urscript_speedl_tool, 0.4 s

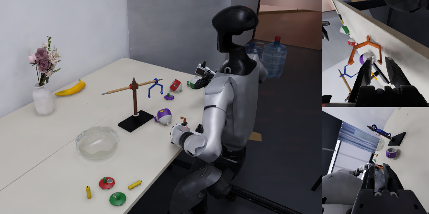R 159 583 1131, -82 8 -57, -18 91 38, 17. L 72 689 919, -2 56 83, -31 79 -53, 30. Camera 718, 0 52 85, 100 0 0

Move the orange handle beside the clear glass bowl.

speedl(in_tool([0.000, 0.000, 0.000, 0.00, 0.00, 0.00]), a=5) # right
rq_move(205) # right
speedl(in_tool([-0.001, 0.000, -0.001, 0.00, 0.00, 0.00]), a=5) # left
rq_move(255) # left
